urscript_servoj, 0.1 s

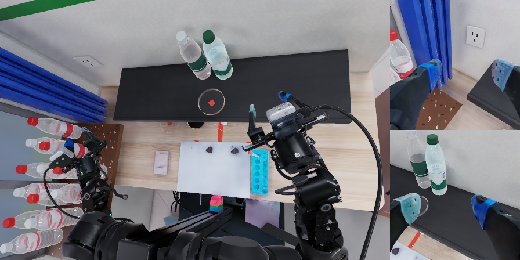R joints 1 42 30 129 67 10 -61, 321 -195 422, 88 40 -25, 41 -91 1, 55. L joints 36 -27 -33 136 -30 33 22, 249 365 375, 82 57 -3, 57 -82 -1, 55. Camera 151 -212 897, 20 34 -92, 8 -94 -33
servoj([0.0177, 0.7360, 0.5317, 2.2473, 1.1741, 0.1746, -1.0670]) # right
rq_move(105) # right
servoj([0.6369, -0.4686, -0.5844, 2.3767, -0.5162, 0.5696, 0.3776]) # left
rq_move(105) # left

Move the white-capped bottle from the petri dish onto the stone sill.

rq_move(102) # right
servoj([0.4767, -0.5279, -0.4985, 2.3743, -0.5327, 0.4362, 0.5334]) # left
rq_move(101) # left
